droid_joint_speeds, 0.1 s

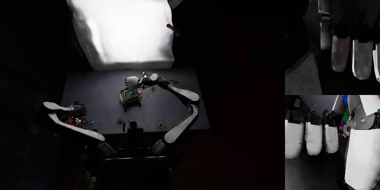R joints -11 -76 79 -113 41 -2, 491 -8 154, 6 3 -100, 2 -100 -3, 8, tips 40 90 68, 41 56 74, 24 76 9, 40 74 -4, 55 72 -17. L joints 57 -40 49 41 80 -66, 231 471 72, 18 -2 -98, 11 99 0, 29, tips 32 -98 73, 32 -43 75, 19 -71 12, 33 -72 -1, 47 -71 -13. Camera -169 -33 1194, 48 -3 -88, -4 -100 1

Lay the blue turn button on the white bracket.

[0.01, 0.02, -0.02, -0.01, 0.00, 0.00, 1.00, 0.000, 0.000, 0.000, 0.000, 0.000, 0.000, 0.000, 0.000, 0.000, 0.000, 0.000, 0.000, 0.000, 0.000, 0.000, 0.00, 0.00, 0.00, 0.00, 0.00, 0.00, 0.64, 0.000, 0.000, 0.000, 0.000, 0.000, 0.000, 0.000, 0.000, 0.000, 0.000, 0.000, 0.000, 0.000, 0.000, 0.000]
